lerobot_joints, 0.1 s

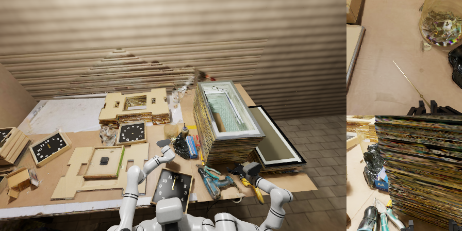R joints -11 74 -35 -99 -84 -94 148, 325 -421 174, 73 30 -62, 38 -92 0, 62. L joints -99 -99 128 44 115 83 -242, 499 16 52, 38 4 -92, 11 -99 0, 16. Camera -68 -17 1131, 69 -4 -72, -8 -100 -3
{"right_j1.pos": -11.2, "right_j2.pos": 74.0, "right_j3.pos": -34.9, "right_j4.pos": -98.8, "right_j5.pos": -83.6, "right_j6.pos": -93.8, "right_j7.pos": 147.9, "right_grip.pos": 100, "left_j1.pos": -98.6, "left_j2.pos": -99.4, "left_j3.pos": 128.1, "left_j4.pos": 44.0, "left_j5.pos": 115.0, "left_j6.pos": 82.8, "left_j7.pos": -242.2, "left_grip.pos": 25}

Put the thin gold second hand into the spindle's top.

{"right_j1.pos": -11.2, "right_j2.pos": 74.0, "right_j3.pos": -34.9, "right_j4.pos": -98.8, "right_j5.pos": -83.6, "right_j6.pos": -93.8, "right_j7.pos": 147.9, "right_grip.pos": 100, "left_j1.pos": -98.0, "left_j2.pos": -100.4, "left_j3.pos": 128.7, "left_j4.pos": 42.8, "left_j5.pos": 115.9, "left_j6.pos": 81.1, "left_j7.pos": -242.3, "left_grip.pos": 25}
